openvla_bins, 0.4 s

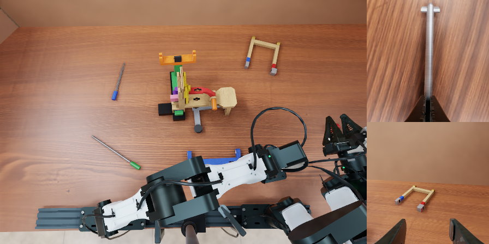R 419 -7 617, -14 -93 34, 99 -13 5, 41. L 302 144 759, 46 19 86, 20 93 -31, 6. Camera 787, 0 -31 -95

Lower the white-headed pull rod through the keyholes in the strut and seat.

128 128 128 128 128 128 112 102 117 109 104 120 113 0
